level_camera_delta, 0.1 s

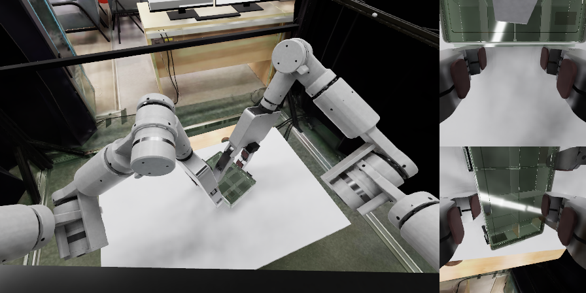R 38 663 422, -37 91 -20, -71 -41 -57, 101. L -34 685 356, 17 97 15, 66 0 -75, 101. Base. Head 0 50. Camera 717, 1 77 64, 100 -1 0

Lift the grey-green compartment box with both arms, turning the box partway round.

R500502500 L500502500500500500500 B500500500 E500499
